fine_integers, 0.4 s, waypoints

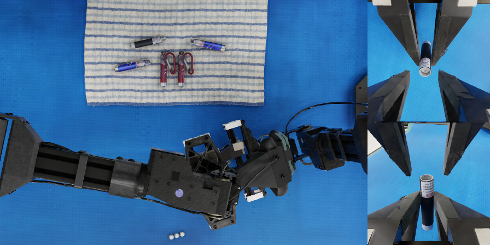R -118 -60 60, -28 96 -2, 96 28 0, 11. L -118 -58 97, 1 2 -100, -96 -28 -2, 27. Camera -20 -14 860, 0 -1 -100, -2 -100 1
-11804,-6020,5993,-10104,-13491,-9953,1096,-11825,-5849,9683,-24972,18656,41,2687

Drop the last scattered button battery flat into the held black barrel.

-11539,-6066,5972,-10110,-13494,-9966,0,-12434,-6259,11380,-24612,19295,-103,2834
